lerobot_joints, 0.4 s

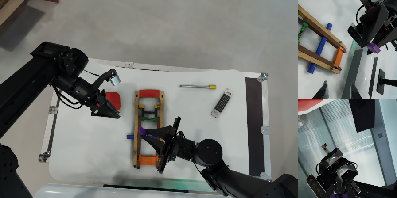R joints 36 109 24 78 -36 -168, 254 15 162, 27 95 -13, -90 30 32, 14. L joints -10 123 93 -83 53 48, 308 109 170, -40 -75 -53, -52 -29 80, 24. Camera 226 3 759, 22 1 -98, 7 -100 0
{"right_j1.pos": 36.4, "right_j2.pos": 109.0, "right_j3.pos": 23.8, "right_j4.pos": 77.7, "right_j5.pos": -36.4, "right_j6.pos": -168.0, "right_grip.pos": 16, "left_j1.pos": -10.4, "left_j2.pos": 122.5, "left_j3.pos": 93.1, "left_j4.pos": -82.7, "left_j5.pos": 52.5, "left_j6.pos": 48.3, "left_grip.pos": 27}

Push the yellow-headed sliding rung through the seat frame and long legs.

{"right_j1.pos": 36.4, "right_j2.pos": 110.5, "right_j3.pos": 23.1, "right_j4.pos": 83.4, "right_j5.pos": -34.2, "right_j6.pos": -169.4, "right_grip.pos": 0, "left_j1.pos": -11.2, "left_j2.pos": 122.3, "left_j3.pos": 93.4, "left_j4.pos": -84.8, "left_j5.pos": 56.9, "left_j6.pos": 4.9, "left_grip.pos": 28}
